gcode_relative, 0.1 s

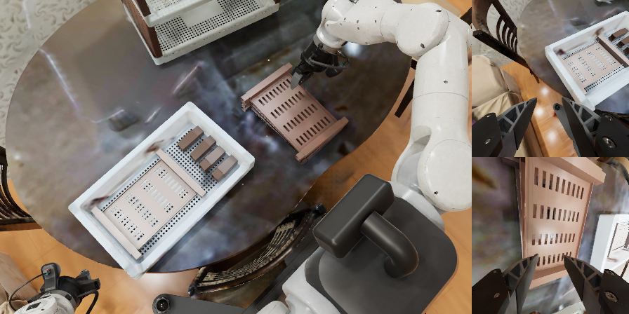R 436 -387 107, 8 43 -90, -2 90 43, 43. L 413 416 176, 45 -24 -86, -47 -88 0, 43. Camera 72 218 1209, 27 -26 -93, -70 -72 0

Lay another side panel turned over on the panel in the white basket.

T1 G91 G1 X-13.2 Y-5.5 Z0.8 A1.4 B1.5 C-0.3 S43.7
T2 G91 G1 X0.0 Y0.0 Z0.0 A0.0 B0.0 C0.0 S44.2
